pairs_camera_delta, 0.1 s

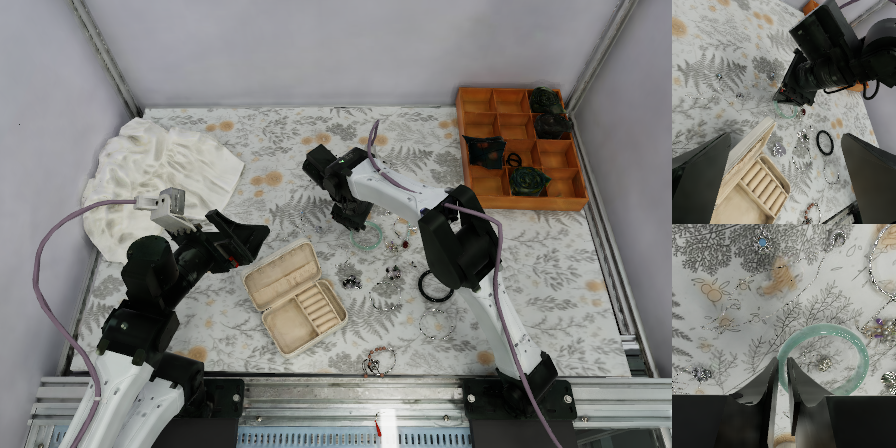R 42 3 1082, 23 19 95, 86 41 -29, 8. L -160 15 841, 45 -65 61, 72 -14 -68, 92. Camera 971, -2 -51 -86

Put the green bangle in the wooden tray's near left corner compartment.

R: position x=+9 y=-20 z=-34 rotation rx=+0.6 ry=-0.3 rz=-0.6 grip=-5 | L: position x=+0 y=+0 z=+0 rotation rx=+0.1 ry=+0.0 rz=+0.0
